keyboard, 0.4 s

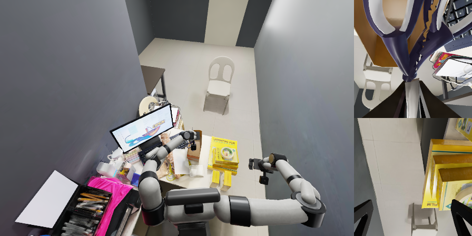R 505 959 351, 4 98 20, -98 0 21, 89. L 110 1044 654, 4 85 52, -100 3 3, 14. Camera 1231, -2 77 63, 100 2 0

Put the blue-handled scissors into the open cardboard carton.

L> d19 f9 w10 i2 e2 j1 x14
